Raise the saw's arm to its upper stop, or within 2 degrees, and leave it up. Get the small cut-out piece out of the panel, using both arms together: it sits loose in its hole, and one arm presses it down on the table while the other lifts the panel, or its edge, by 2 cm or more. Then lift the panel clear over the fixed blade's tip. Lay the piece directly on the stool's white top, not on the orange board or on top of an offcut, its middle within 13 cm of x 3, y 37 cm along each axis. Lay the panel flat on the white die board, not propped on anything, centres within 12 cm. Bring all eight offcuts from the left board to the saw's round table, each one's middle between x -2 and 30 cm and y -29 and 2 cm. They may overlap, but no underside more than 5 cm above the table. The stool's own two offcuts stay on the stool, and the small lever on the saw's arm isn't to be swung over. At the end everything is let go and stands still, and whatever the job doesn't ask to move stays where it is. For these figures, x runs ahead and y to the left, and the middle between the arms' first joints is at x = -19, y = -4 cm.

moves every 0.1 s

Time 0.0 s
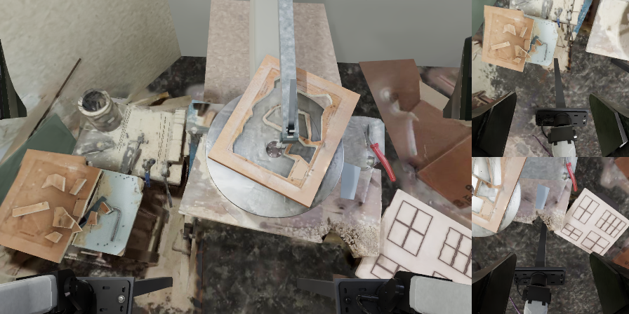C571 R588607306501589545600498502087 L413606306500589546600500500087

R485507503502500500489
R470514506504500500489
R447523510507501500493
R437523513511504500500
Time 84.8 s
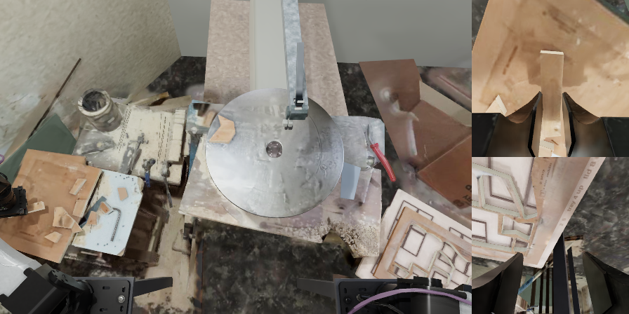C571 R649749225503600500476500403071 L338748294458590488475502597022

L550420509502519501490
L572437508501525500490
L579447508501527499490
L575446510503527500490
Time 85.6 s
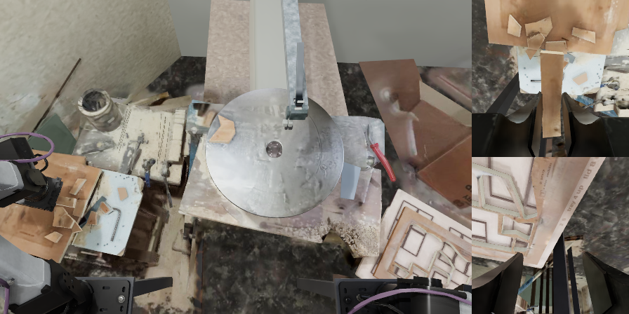C571 R649749225503600500476500403071 L380713295455589508519501598022

L580450497500523498490
L583452489498521497490
L581454481496519498490
L578456475494518499490
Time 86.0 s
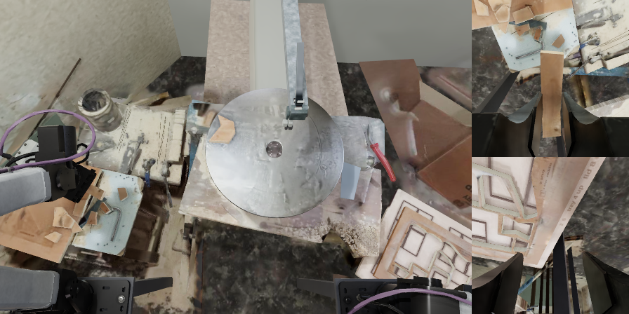C571 R649749225503600500476500403071 L410694300461588528550495587022

L576457471492517500490
L573455473492516501490
L570450478495515501490
L568450479496515502490
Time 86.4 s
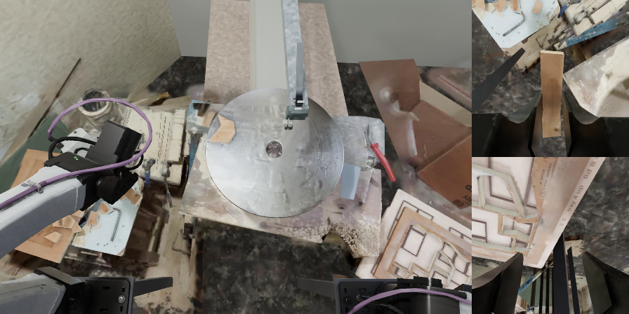C571 R649749225503600500476500403071 L438681297470589534569496572022

L566451477496515503490
L567456479496516504490
L567462481495517505490
L567474483494513506490
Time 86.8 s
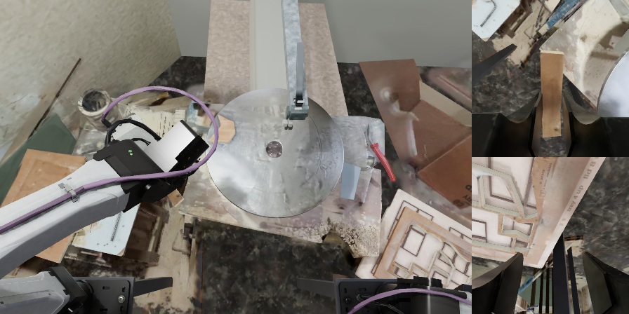C571 R649749225503600500476500403071 L466667296479589540583494555022

L569479486495510506490
L571486490496505505490
L572491492497501505490
L570500494497499505490
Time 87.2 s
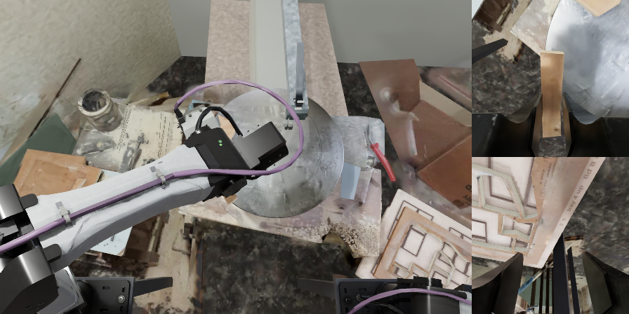C571 R649749225503600500476500403071 L495663297482590541587495548022

L569506495497498506490
L549523494497498506490
L531536492498498506490
L505539488497499507490
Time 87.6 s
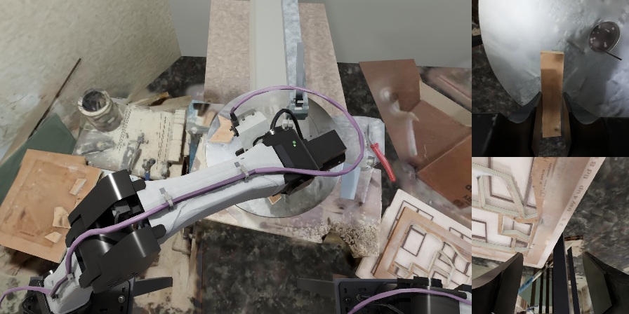C571 R649749225503600500476500403071 L514673298480590539587498550022

L498533490498499505490
L499520493
L498515493
L497514492
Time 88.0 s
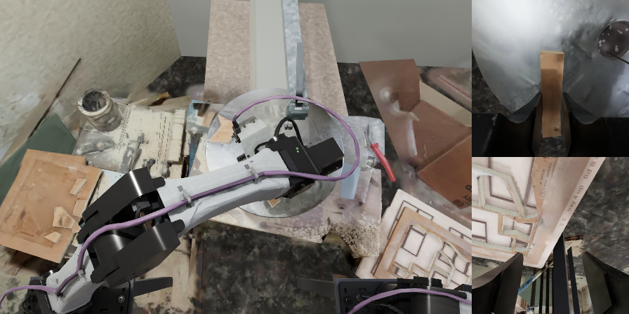C571 R649749225503600500476500403071 L515679298479590539586498551022

L496514492499501503490
L495514491499501504490
L495514491499502504490
L494511490499502504490
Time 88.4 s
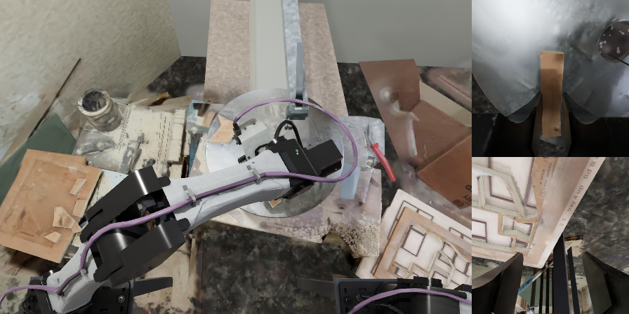C571 R649749225503600500476500403071 L515681298479590539586497551022

L494509490499502504490
L494508490498502504490
L494508490498502504490
L494508490498502504490
L494508490498502504490
L494508490498502504490
L494507490498501504490
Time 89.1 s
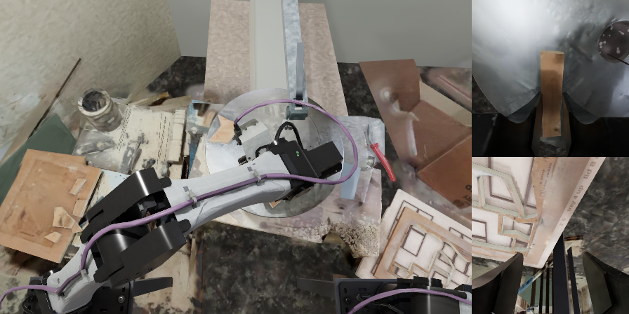C571 R649749225503600500476500403071 L515681298479589540586497551022

L494508490498501503490
L494508490497501503490
L494508490497501503490
L496508494497501503518
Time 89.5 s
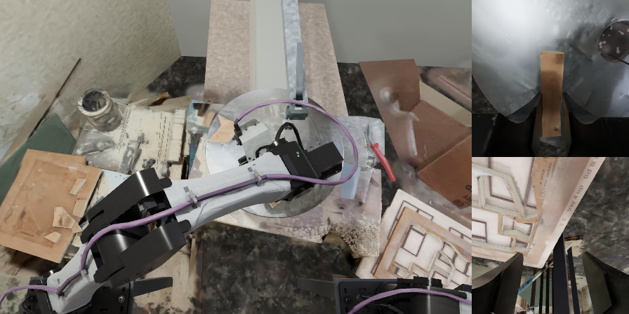C571 R649749225503600500476500403071 L515681298479589541586497551023

L499508498497501503518
L498491497497501503516
L495475496496501504500
L486451494496501504500
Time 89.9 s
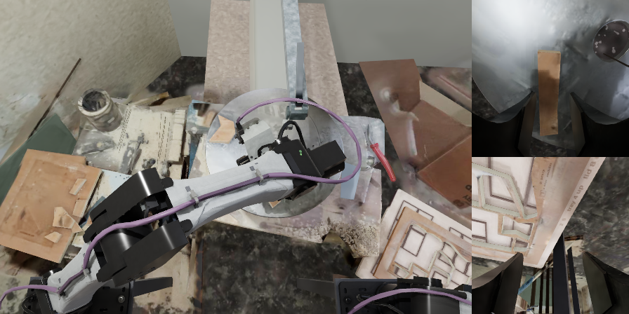C571 R649749225503600500476500403071 L516679299479589541586498550039

L477430493497501503500
L448437489497501502500
L426444485
L409461488
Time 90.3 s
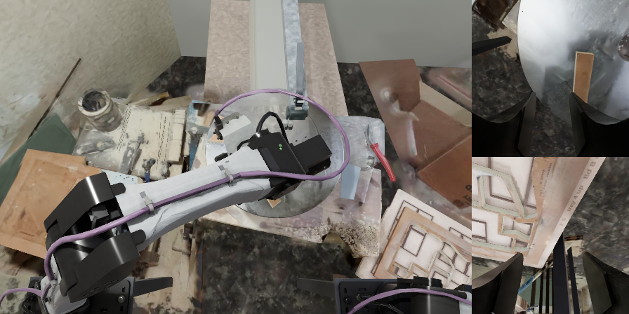C571 R649749225503600500476500403071 L500667294474589538586503551039

L413478495500501497500
L422496500500504496521
L426505503501507495521
L431512508502514494513
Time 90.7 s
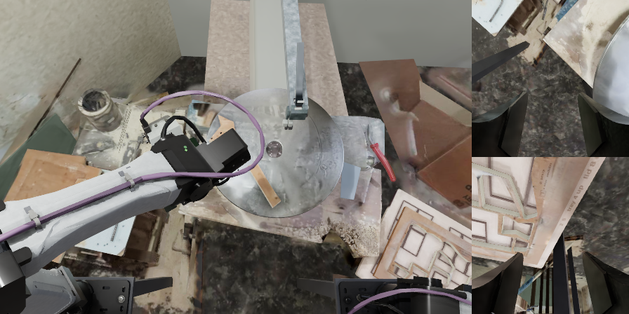C571 R649749225503600500476500403071 L469669293471589536585507552060

L436516512502520493500
L443523518502525493500
L448529523503529492500
L452534527504531492500
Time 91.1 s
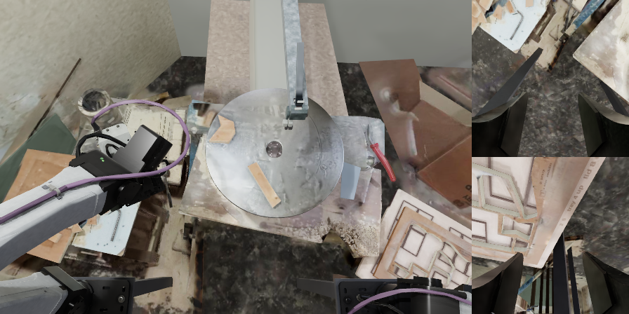C571 R649749225503600500476500403071 L442681293476591534590509542060

L455535531506533492500
L458534537508535492500
L457535541510535492500
L455539541510536494500
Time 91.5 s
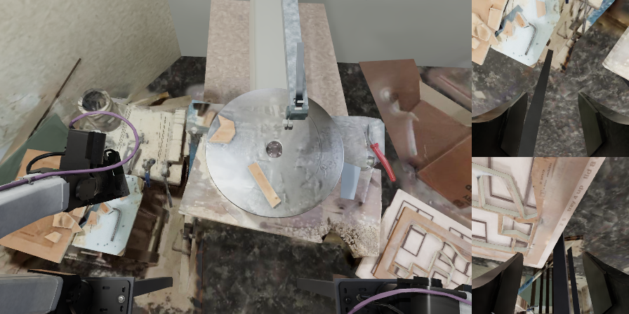C571 R649749225503600500476500403071 L422697296486594533597506525060

L452538543511537494500
L451537546513537495500
L447535550515537496500
L444532556517537497500
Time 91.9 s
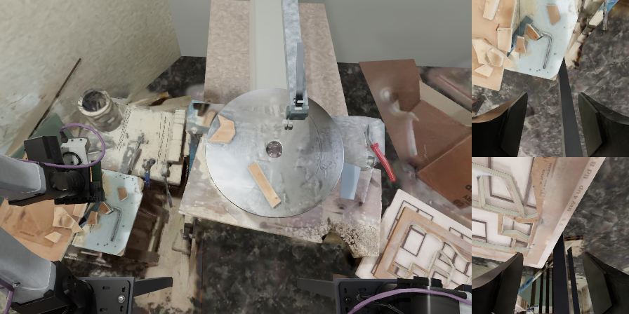C571 R649749225503600500476500403071 L403715299500595531600499503060

L440532556517536498500
L440535549515535498500
L441538541513534498500
L454541531510531497500
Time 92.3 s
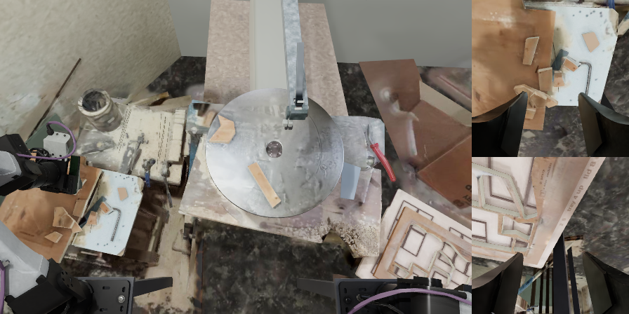C571 R649749225503600500476500403071 L380731312507592538598501479060

L466542522507527496500
L483543514505521495500
L493543509505515495500
L498539507505510495500
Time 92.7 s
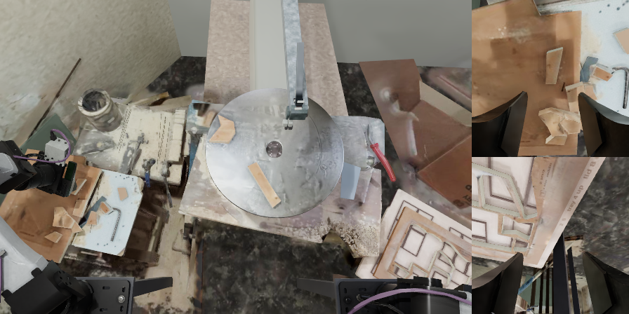C571 R649749225503600500476500403071 L372747314514592536593500464060

L499536508506507495500
L498519512507505496500
L497504515508504497500
L498493516508504497500
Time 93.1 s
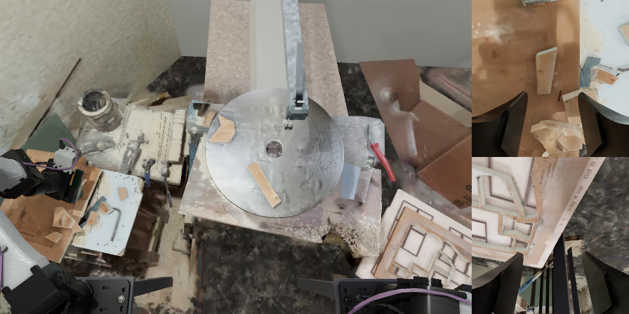C571 R649749225503600500476500403071 L373756311517593534593497462060

L497491518508504498500
L497492517508503497500
L498492516508503497500
L498492516508503497500
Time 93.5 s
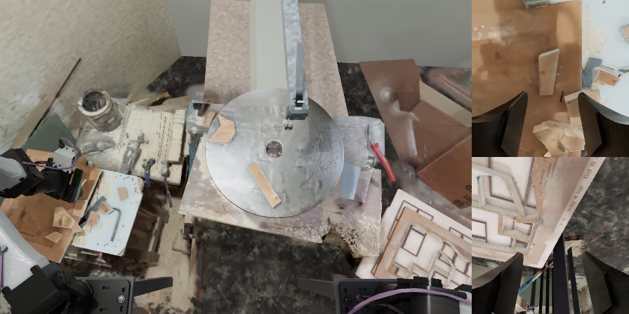C571 R649749225503600500476500403071 L372756312516592535592498462060

L499492515508503497500
L499492515508503497500
L499492515508503497500
L499492514507503497500
L499492514507503497500
L499492514507503497500
L499492514507503497500
L499492515507503497500
L499492514507503497500
L499492515507503497500
L498492515508503497500
L498492515508503497500
L498492515508503497500
L499492515507503497500
L499492514507503497500
L499493513507503498500
L499493512506502498500
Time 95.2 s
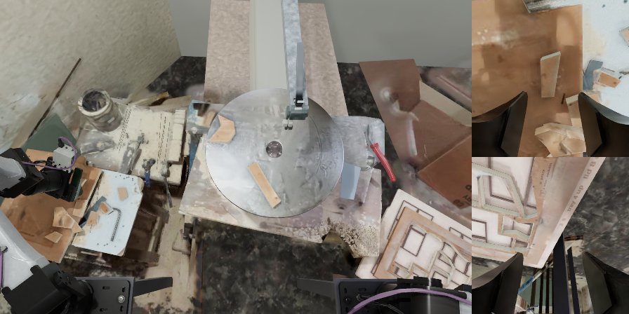C571 R649749225503600500476500403071 L372756313517592536592498461060

L499493511506502498500
L499493511505502498500
L499493510505502498500
L499496509505503497500
L499499509505503498500
L499502509505503498500
L501505507505503497500
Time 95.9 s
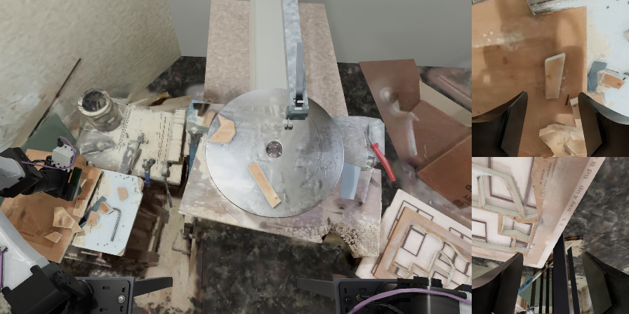C571 R649749225503600500476500403071 L371757314517592537592499460060

L502510505505503497500
L502514506505502497500
L501512507505502497500
L501509509505502497500
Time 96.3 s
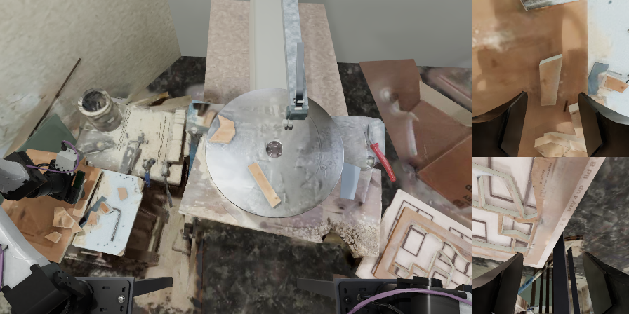C571 R649749225503600500476500403071 L372762312518592536592498460060

L501504510505502497500
L500503510505502498500
L501503509505502498500
L502504508505502497500
